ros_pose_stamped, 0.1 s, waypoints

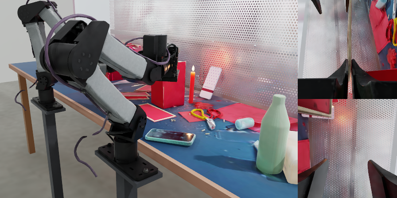R 293 -180 229, 76 65 -3, 3 1 100, 60. L 249 -29 205, 31 -94 -9, -1 9 -100, 4. Camera -371 -888 399, 58 75 -30, 79 -61 0
right_pose: {position: {x: 0.2928, y: -0.1799, z: 0.2293}, orientation: {x: 0.305, y: 0.649, z: 0.634, w: 0.290}}
right_gripper: {position: 0.0604}
left_pose: {position: {x: 0.2485, y: -0.0288, z: 0.2054}, orientation: {x: -0.111, y: 0.730, z: -0.664, w: 0.114}}
left_gripper: {position: 0.0040}

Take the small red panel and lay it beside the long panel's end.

right_pose: {position: {x: 0.3087, y: -0.2247, z: 0.2293}, orientation: {x: 0.352, y: 0.625, z: 0.611, w: 0.336}}
right_gripper: {position: 0.0721}
left_pose: {position: {x: 0.2525, y: -0.0679, z: 0.1695}, orientation: {x: -0.092, y: 0.767, z: -0.626, w: 0.104}}
left_gripper: {position: 0.0000}
